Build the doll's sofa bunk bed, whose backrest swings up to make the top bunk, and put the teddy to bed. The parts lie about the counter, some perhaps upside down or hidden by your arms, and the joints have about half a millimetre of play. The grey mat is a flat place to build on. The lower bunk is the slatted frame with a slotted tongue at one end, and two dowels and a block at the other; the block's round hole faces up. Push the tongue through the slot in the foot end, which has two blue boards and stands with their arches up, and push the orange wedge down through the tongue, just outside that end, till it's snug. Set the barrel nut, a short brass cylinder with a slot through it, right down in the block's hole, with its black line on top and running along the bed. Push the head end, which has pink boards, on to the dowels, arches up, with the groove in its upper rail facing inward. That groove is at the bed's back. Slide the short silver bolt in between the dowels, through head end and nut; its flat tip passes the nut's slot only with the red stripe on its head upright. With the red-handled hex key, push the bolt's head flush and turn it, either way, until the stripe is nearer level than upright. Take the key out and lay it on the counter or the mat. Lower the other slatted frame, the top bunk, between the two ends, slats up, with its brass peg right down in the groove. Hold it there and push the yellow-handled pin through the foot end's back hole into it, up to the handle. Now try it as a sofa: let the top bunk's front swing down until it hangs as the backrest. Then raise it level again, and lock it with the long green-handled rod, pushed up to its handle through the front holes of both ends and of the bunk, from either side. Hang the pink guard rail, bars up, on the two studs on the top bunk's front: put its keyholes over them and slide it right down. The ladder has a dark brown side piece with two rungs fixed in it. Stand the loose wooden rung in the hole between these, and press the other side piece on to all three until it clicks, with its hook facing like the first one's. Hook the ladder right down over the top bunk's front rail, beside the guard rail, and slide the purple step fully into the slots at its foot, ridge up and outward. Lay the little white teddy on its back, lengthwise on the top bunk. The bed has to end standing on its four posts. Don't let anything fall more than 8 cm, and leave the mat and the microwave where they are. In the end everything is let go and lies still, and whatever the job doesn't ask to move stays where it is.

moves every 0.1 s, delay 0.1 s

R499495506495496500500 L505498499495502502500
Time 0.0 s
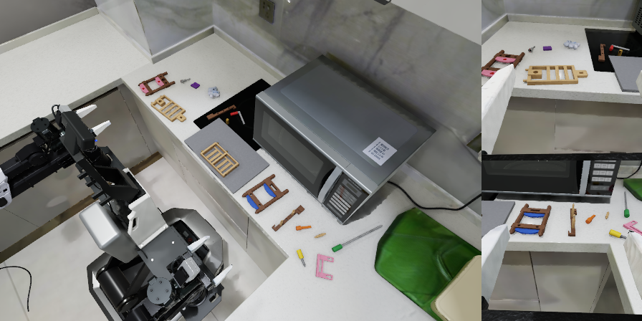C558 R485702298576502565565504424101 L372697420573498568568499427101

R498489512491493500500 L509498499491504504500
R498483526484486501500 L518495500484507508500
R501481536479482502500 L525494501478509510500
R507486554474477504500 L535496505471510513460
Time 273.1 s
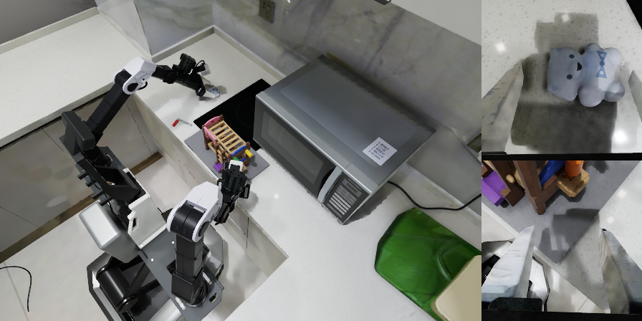C558 R496729369516564575598501479057 L465744499573564523531499405088

L506503500
L506503501
L507505501
L506505500
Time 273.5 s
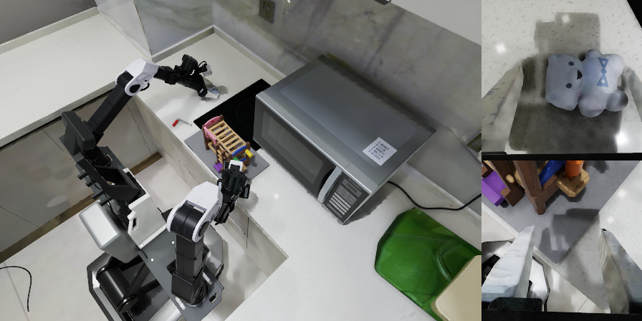C558 R496729369516564575598501479057 L466745499573564523531500405088

L504503500
L502500500
L502499500500499500460
L501500499500499500460
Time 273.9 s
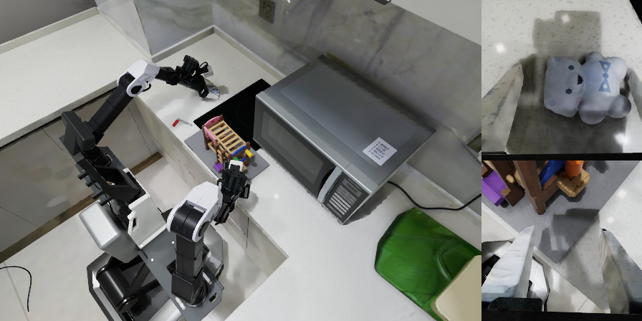C558 R496729369516564575598501479057 L467746499573564523531499405082

L501500499500500500460
L501500498500500501460
L500500499500500501460
L501499500500500500460
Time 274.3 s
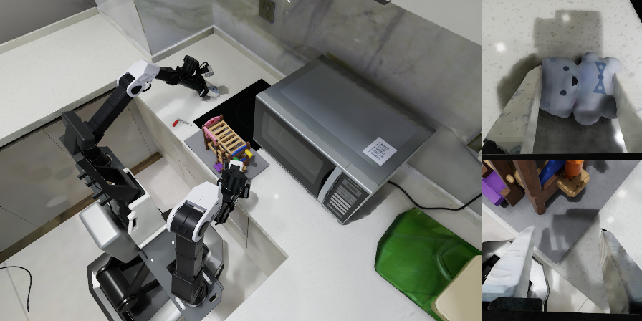C558 R496729369516564575598501479057 L467746499573564524531499405056

L501500500500500500460
hold
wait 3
L499489501
L499478501
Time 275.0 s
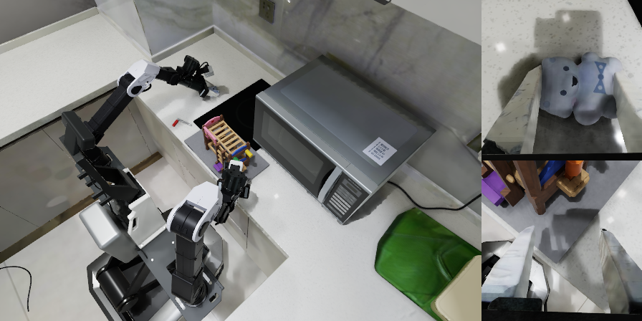C558 R496729369516564575598501479057 L467746499573565523531499405056

L501468491500499500490
L504461481500498500490
L507458462499497502490
L507462449497496505490
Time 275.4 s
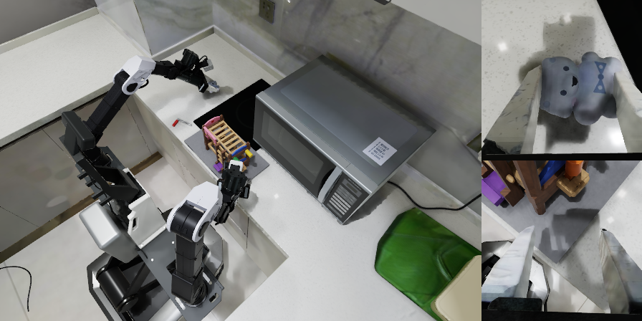C558 R496729369516564575598501479057 L468733495572565526534500406056

L510459443497496505490
L513455445498496504490
L514453447499496503490
L515454448500496503490
